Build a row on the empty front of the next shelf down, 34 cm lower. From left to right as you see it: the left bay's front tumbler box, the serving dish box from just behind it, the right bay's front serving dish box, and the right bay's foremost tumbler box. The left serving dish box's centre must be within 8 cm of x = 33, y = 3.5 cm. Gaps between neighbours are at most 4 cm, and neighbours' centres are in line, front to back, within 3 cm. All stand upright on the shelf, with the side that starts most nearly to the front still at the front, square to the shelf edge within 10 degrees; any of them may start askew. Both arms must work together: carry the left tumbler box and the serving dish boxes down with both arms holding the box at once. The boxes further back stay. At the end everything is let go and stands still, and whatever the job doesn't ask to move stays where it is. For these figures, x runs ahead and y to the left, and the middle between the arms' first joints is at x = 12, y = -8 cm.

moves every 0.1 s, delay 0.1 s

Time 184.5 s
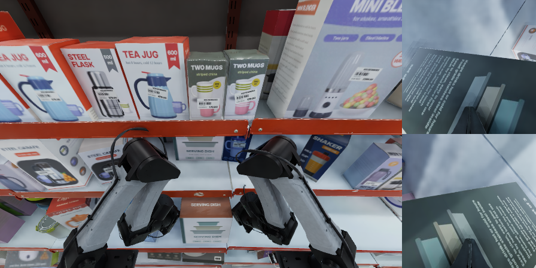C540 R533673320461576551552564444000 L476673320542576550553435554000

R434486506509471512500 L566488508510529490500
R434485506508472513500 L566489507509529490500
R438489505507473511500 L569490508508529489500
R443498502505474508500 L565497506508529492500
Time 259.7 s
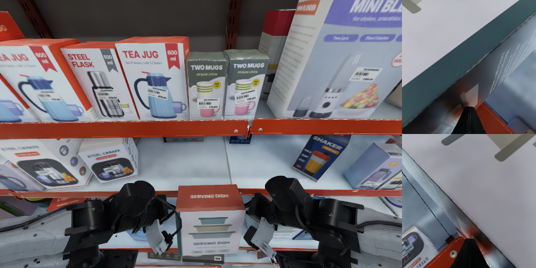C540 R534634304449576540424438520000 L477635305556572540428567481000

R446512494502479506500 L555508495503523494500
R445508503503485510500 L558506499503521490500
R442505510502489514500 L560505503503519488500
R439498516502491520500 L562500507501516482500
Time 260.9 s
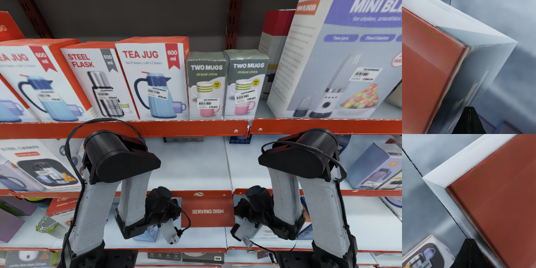C540 R534667319457577547423441526000 L477667320546577544421558482000

R439512503503485511500 L565507508505514485500
R441510499502484511500 L563506504503514487500
R443506501501486512500 L561503502501514487500
R448501501499487513500 L557498501500513485500
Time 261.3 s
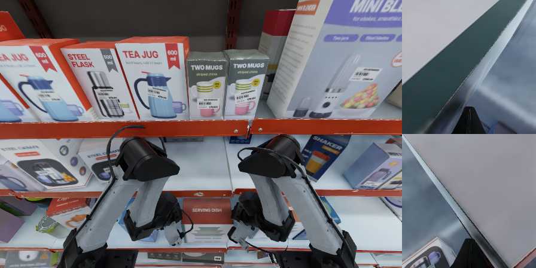C540 R534676319463580547419447525000 L477676321539579546417552482000

R453498500498488513500 L553496498497513485500
R475502501498495506500 L530503499497507492500
R497510499497500498500 L508512498496501500500
R507504495494503497500 L499517500495498493500
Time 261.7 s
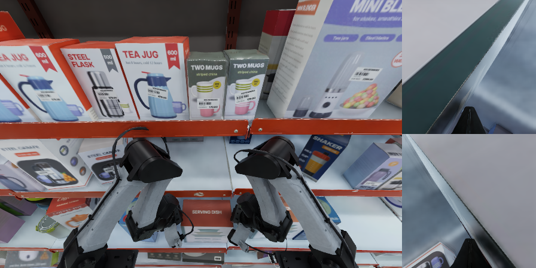C540 R534678318464582544417450526000 L477679320538581545415550482000

R516497492492505498500 L490519503495494486500
R512493496494505500500 L491517500494496488500
R506495498497504501500 L494514495493498495500
R501499498 L501508494495501498500
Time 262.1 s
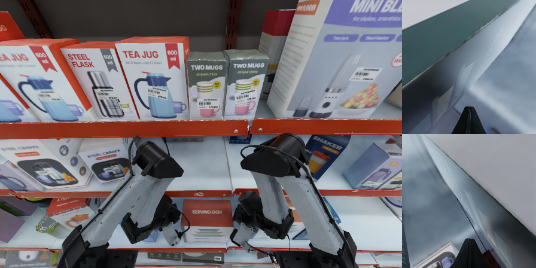C540 R537678317467585541417454530000 L474682322545577546422559478000

R501501497 L503505496497500498500
R501501497 L502506498
R501501497 L501506498
R501501497 L500506498
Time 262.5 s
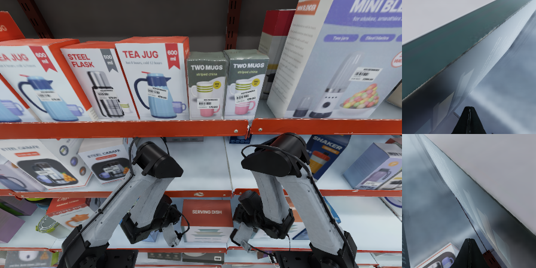C540 R536678317467585540417454531000 L475682321547577544423560478000

R501501498 L500506498
R501501498 L500506498
L500506498
R501501498 L500506498
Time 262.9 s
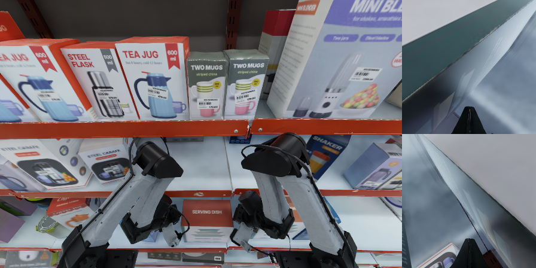C540 R537678317467585540417453532000 L475682321547577544423560478000

L500506498
L500505499
L500503499
L500502500
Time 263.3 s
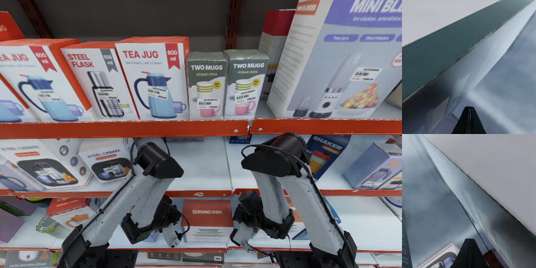C540 R537678316468586540418453533000 L475683321546577543423559476000

hold
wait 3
R503497499498503501500 L499502501501499503500
R506495497495506502500 L498501503502498505500
R509489496492511504500 L496501502502497509500
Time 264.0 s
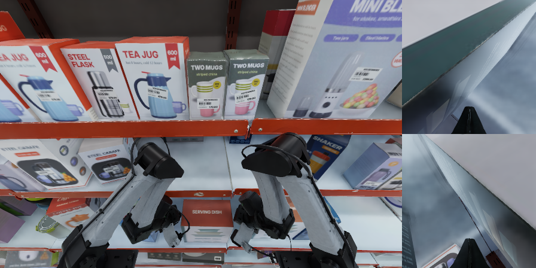C540 R538678315469587538418455535000 L475684321546578543423559476000

R510485497490515507500 L496498501502497512500
R511483497489519509500 L499487501502497507500
R511483495488520509500 L501479503502496501500
R511484494487521509500 L498475504501493498500
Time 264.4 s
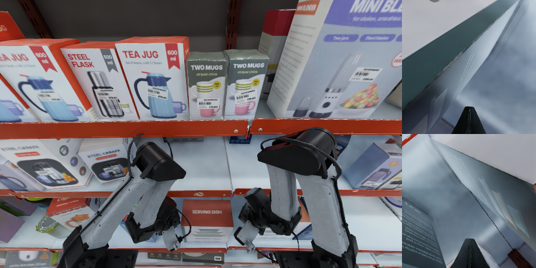C540 R543674312472590532426458552000 L474685319537583541418550474000

R511484496487522510500 L493475502499491498500
R511484498488522510500 L494474505500490497500
R511485498488522510500 L494473508501489497500
R510486498489522510500 L493474504501489499500
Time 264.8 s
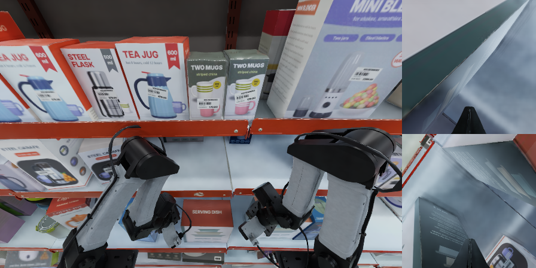C540 R550670309473593525444464574000 L474678319537583541421552467000

R510487499490522510500 L492474502500489500500
R512488499490522509500 L493474500500489500500
R513489500490522508500 L494474499501489499500
R515490500490522508500 L494476499500489498500
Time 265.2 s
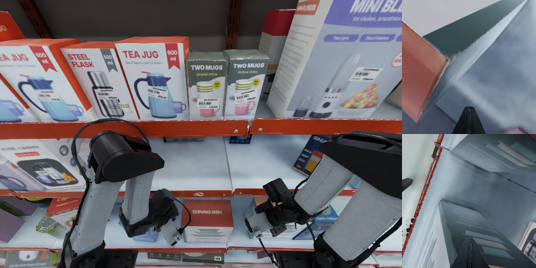C540 R556666306473595518467473590000 L472671318533585542424550458000

R516492501491522508500 L493478499500488497500
R517493503493522507500 L494479499499488496500
R518494503493522507500 L494480498498488496500
R520496501493522506500 L495480499498488495500
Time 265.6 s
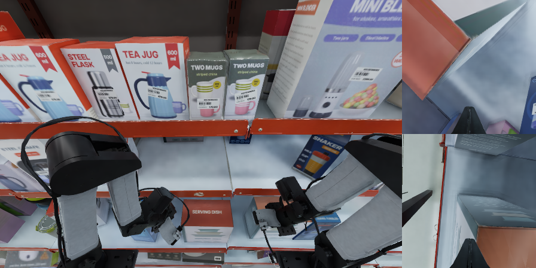C540 R564664304472595513493484599000 L469666316530586541430549448000

R520498501493522505500 L495481500498488494500
R521498502494521504514 L494482499498488494500
R523499503495521504506 L494483499497488494500
R525499504495522503505 L494484499497488494500
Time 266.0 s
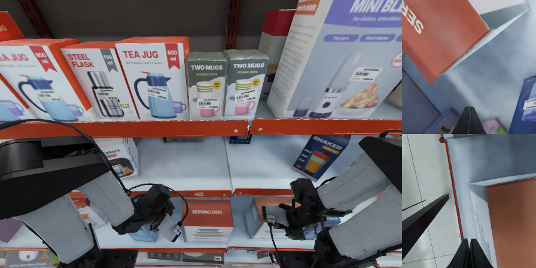C540 R572665301472596511521495598005 L469660316530586541439550439000

R526501503495521503500 L494484499496487493500
R527502501494521503509 L494484499496487493500
R527503500494520503506 L496484499496487492500
R528503500494520502509 L496484500496488492500
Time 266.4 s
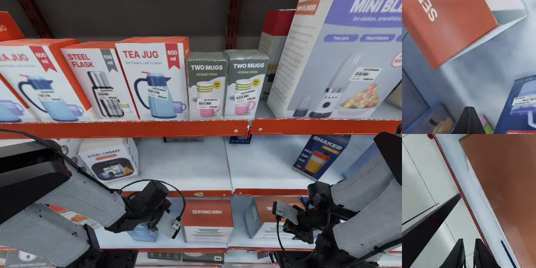C540 R580665299472596510548505588012 L467656315529587540449550430000

R530504500494520502507 L496484500495488492500
R532505499494520501510 L497484501495488491500
R534506498494520501507 L500482502496488490500
R534506496493520501509 L501481502497488490500
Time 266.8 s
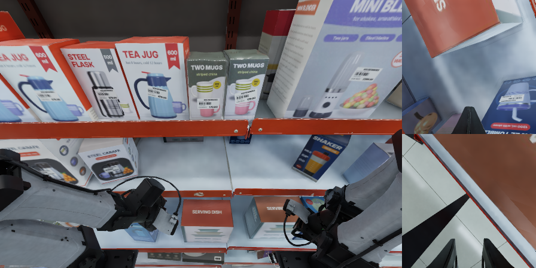C540 R589666297471595510569513571024 L464653313529588538461547421000

R535507495493521501507 L501480503497488490500
R536508495493521501510 L501480504497487490500
R536508494493522501507 L501479505497488490500
R536508494493523502509 L502479505497488490500
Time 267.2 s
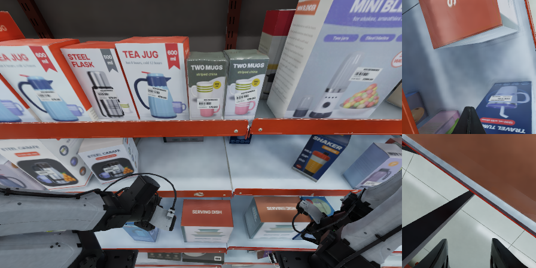C540 R599668295471595511584520551037 L462649312531588536474544414000

R536508495492523502507 L502478505497488490500
R536509495492523503510 L502478504497488490500
R536510496493524503507 L501478505497488489500
R537510495493525503508 L501478504498488489500
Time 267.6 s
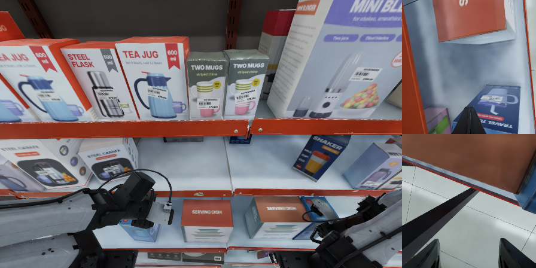C540 R610670293470595512593526526049 L461645311532588534488540409000

R536510496493525504505 L501478504498488490500
R536511496493525504500 L501478503497489490500
R535511497493525505500 L500478504497488490500
R534512497493525505500 L500478503498488489500
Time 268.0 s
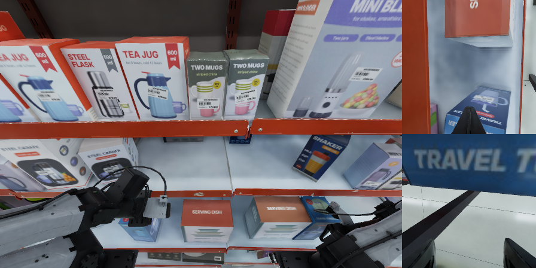C540 R621672292469594514595532499056 L459641310535587534503535406000

R534512498493526505500 L500478503498489489500
R533513499493526506500 L500478503498489490500
R532513499494526506500 L500477502498489490500
R530514501494526507500 L499477502498489490500
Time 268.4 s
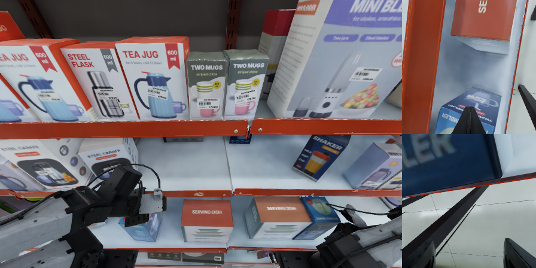C540 R631675291467593515589536472056 L458637309538586534517529406000

R528513503495527507500 L499477502498488490500
R527514506495527507500 L499478502498488490500
R525514508495527508500 L499478501498489490500
R521515511495527509500 L498477501498488490500
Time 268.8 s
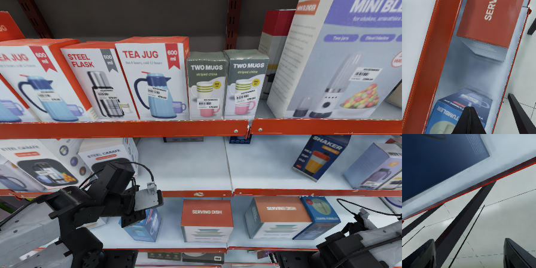C540 R640679291465592518576539448056 L456632309541584535531523408000

R519515514496527509500 L498477501498489490500
R514516518496527510500 L498477501499489489500
R511516522496527511500 L498477500499489489500
R506516526496527512500 L498477499498489490500
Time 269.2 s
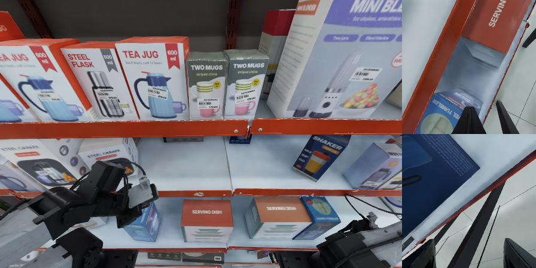C540 R646682295462590523555542428056 L454628308543583536544516412000

R502516531496526513500 L498476499498489490500
R497515534496525514500 L498477499499489490500
R496515533497523513500 L498479499500489491500
R496512527498519510500 L499482499500492492500
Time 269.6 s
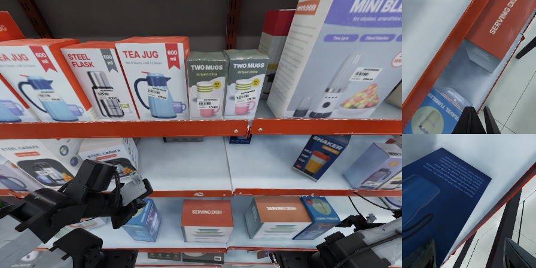C540 R647686303458586528531543415056 L453623306546581537555507417000

R496511523498516509500 L499483500500493493500
R498510520499513508500 L499484500501494494500
R499510519499511506500 L500485500502495495500
R498510516500509505500 L499486501502496496500
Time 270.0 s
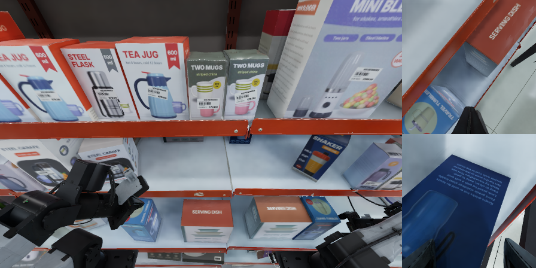C540 R645688309455583532513542410056 L452621305547579539562501422000

R498509514500508505500 L499487501502496497500
R499509514500507504500 L499487501502497497500
R500510514500506504500 L499487500502497497500
R500510514500506503500 L499487500502497497500
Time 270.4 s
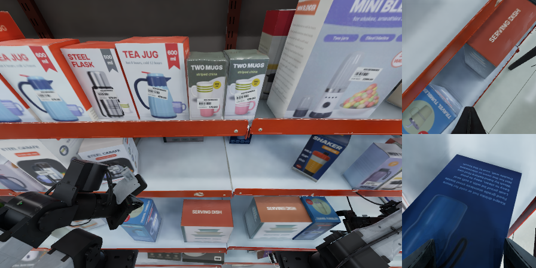C540 R644689312453581535503541409056 L452620305548579539565499424000

R500509511500504502500 L500488501503498497500
R500508508501503502500 L500489502503499498500
R500507506 L500491501503499499500
R501508505 L500491501503500499500
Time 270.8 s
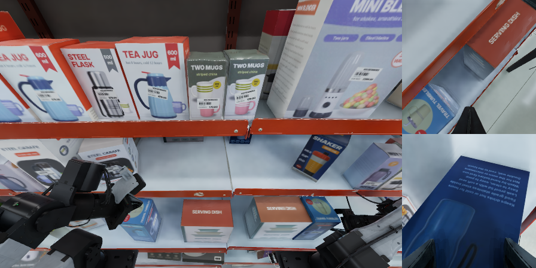C540 R643690314453581536498540408056 L452619305548578540567497425000

R502507505 L500491501503500499500
R501507504 L500491501504500499500
R502508504 L499491501504500500500
R502508504 L499492501503500500500
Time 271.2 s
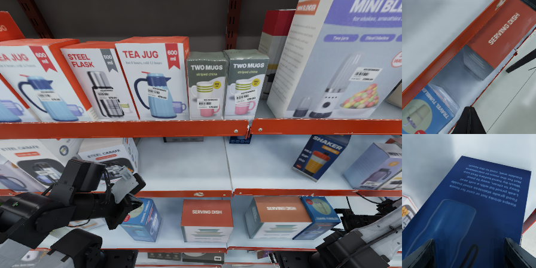C540 R643690314453580536497540408056 L452619305549578540567497426000

R502508504 L499492501
R502508504 L499492501503500500500
R502507504 L499492502503500500500
R500505503 L499492502503500500500
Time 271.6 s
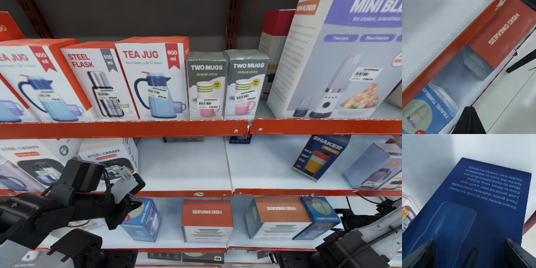C540 R644690314453580537497540408056 L452619305549578540567497426000

R500503503 L500492502503500500500
R501502503 L500492501503500500500
R500502502 L499492501503500500500
R500502502 L499492502503500500500
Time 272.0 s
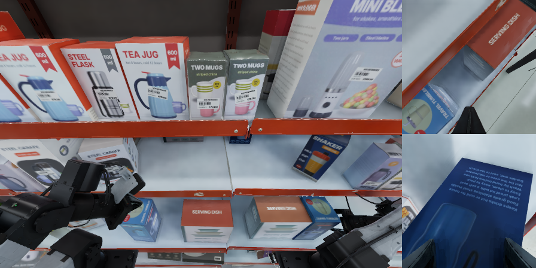C540 R643691314453580537497540409056 L452619305549578540567496426000

R500502502 L499492502503500500500
R500502502 L500492501503501500500
R500502502 L500492502504501500500
R500502502 L500492501503501500500
R500502501 L500492501503501500500
R501501501 L500492502503501500500
L500492502503501500500
L500492501503501500500
L499492502503500500500
L499492502503500500500
L499492501503501500500
L500492501504501500500
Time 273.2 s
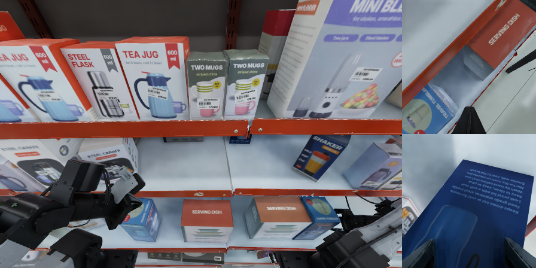C540 R644691315453580537497541409056 L452619305549578540567496426000

L500492501503501500500
L500492501504501500500
R496502501 L500492502504501500500
R493504503 L500492501504501500500
R477505500499500504500 L500492501504501500500
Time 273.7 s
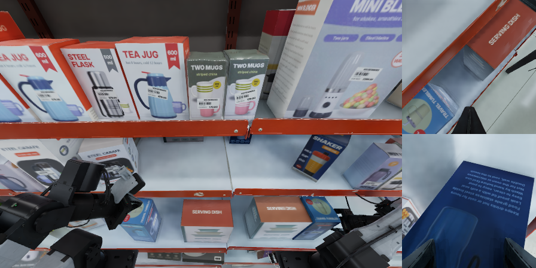C540 R644692315454580538498541409056 L452619305549578540568496426000

R461505496497500510500 L500492501504501500500
R443501492495500515500 L500492501503501500500
R432497491494499518500 L500492501503501500500
R425494491494498518500 L500493501503501500500
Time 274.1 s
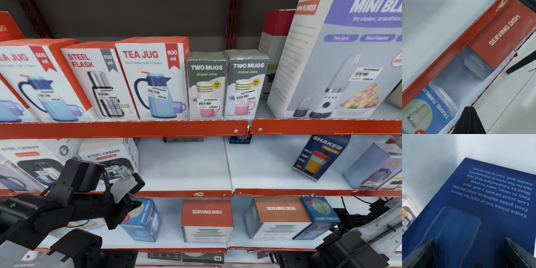C540 R640693316453580538498542409056 L452618305549577541568496426000

R424492491495498517500 L500495501
R434490493497499512500 L500495501
R447488495498499508500 L500495501
R452486495499499506500 L500495501
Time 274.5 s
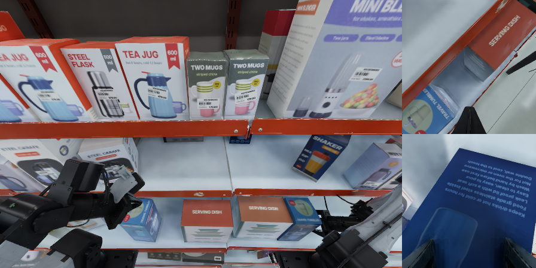C540 R620694315443575534496539408056 L452618305549577541568496426000

R449485495499499506500 L500495501
R445486492498500508500 L500495501
R441486489497500511500 L500497500
R436486486496499514500
